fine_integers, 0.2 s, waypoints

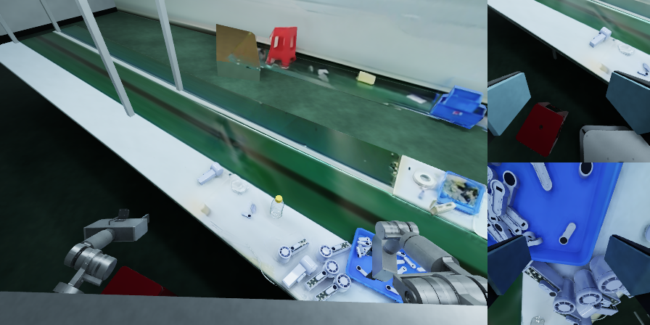R 390 -473 91, -1 0 -100, -94 33 0, 82. L 468 403 259, 72 1 -70, 4 -100 2, 82. Base. Camera 71 -1 1005, 67 2 -74, 3 -100 0
39006,-47327,9103,18148,-25565,-15,8200,46840,40320,25939,28880,643,12169,8200,0,0,0

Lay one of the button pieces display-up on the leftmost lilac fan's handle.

38921,-47324,9062,18148,-25547,-23,8200,46837,40327,25939,28858,639,12180,8200,-14,1,-3
